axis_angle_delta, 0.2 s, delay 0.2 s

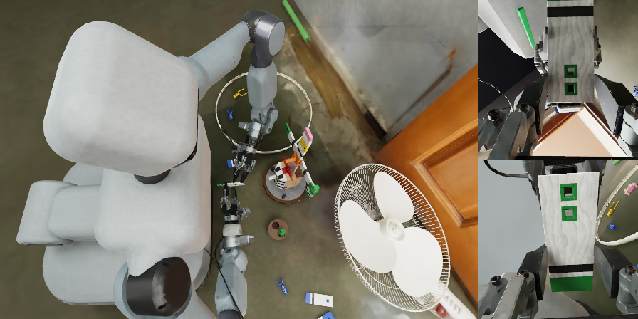R 128 138 211, -5 100 4, 62 7 -78, 41. L 162 144 239, -38 -85 -37, 62 6 -78, 41. Camera 159 -190 1290, 1 38 -93, 100 -3 0

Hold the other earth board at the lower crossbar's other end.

right position: 0.1 0.0 0.1; gripper: 0.0
left position: 0.0 0.0 0.0; rotation: 0.46 -0.29 0.84 0.2; gripper: 5.9
